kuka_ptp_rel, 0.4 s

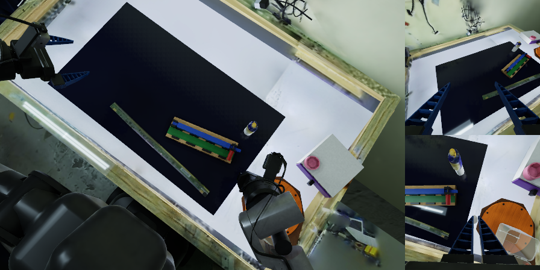R joints -89 -86 64 -124 91 -76 140, 388 -204 113, 35 10 -93, 25 -97 -1, 10. L joints 18 71 69 -116 -71 -81 -76, 339 404 261, 75 -33 -57, -41 -91 -1, 101. Camera 249 -66 927, 18 9 -98, 60 -80 4

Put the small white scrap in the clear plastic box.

R: PTP_REL {A1 -0.39, A2 -15.13, A3 4.73, A4 1.58, A5 -8.74, A6 2.18, A7 -14.09}
R: GRIP(0.0)
